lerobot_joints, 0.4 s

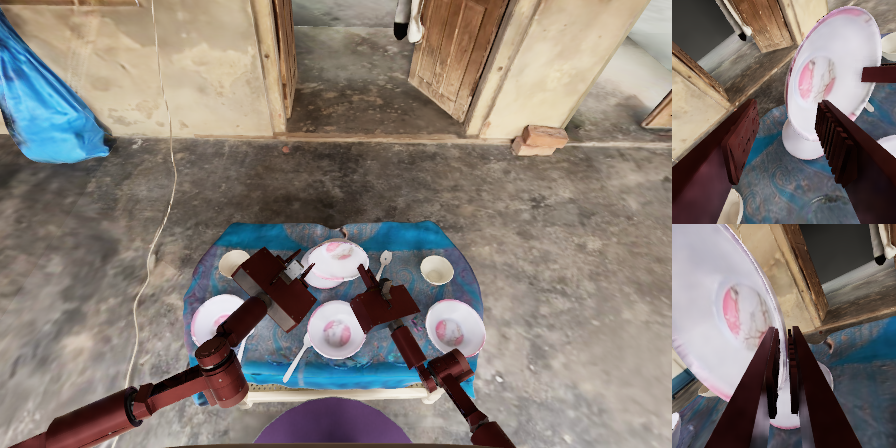R joints 101 -85 -114 -64 -2 -25 36, 527 -80 154, 91 42 3, 39 -81 -45, 5. L joints 71 73 -24 -103 33 47 -33, 495 72 251, 81 -40 -42, -57 -71 -42, 38. Base. Camera 105 -1 904, 61 -1 -79, 0 -100 1
{"right_j1.pos": 101.4, "right_j2.pos": -84.6, "right_j3.pos": -114.2, "right_j4.pos": -63.9, "right_j5.pos": -2.5, "right_j6.pos": -25.0, "right_j7.pos": 35.9, "right_grip.pos": 5, "left_j1.pos": 71.0, "left_j2.pos": 72.7, "left_j3.pos": -24.1, "left_j4.pos": -102.6, "left_j5.pos": 33.4, "left_j6.pos": 47.3, "left_j7.pos": -33.2, "left_grip.pos": 41, "forward.pos": 0.0, "left.pos": 0.0, "turn_left.pos": 0.0}

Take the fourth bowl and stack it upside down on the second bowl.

{"right_j1.pos": 101.7, "right_j2.pos": -85.0, "right_j3.pos": -114.1, "right_j4.pos": -63.1, "right_j5.pos": -2.7, "right_j6.pos": -25.9, "right_j7.pos": 35.4, "right_grip.pos": 0, "left_j1.pos": 71.0, "left_j2.pos": 72.7, "left_j3.pos": -24.1, "left_j4.pos": -102.6, "left_j5.pos": 33.4, "left_j6.pos": 47.3, "left_j7.pos": -33.2, "left_grip.pos": 41, "forward.pos": -0.1, "left.pos": 0.0, "turn_left.pos": 0.0}
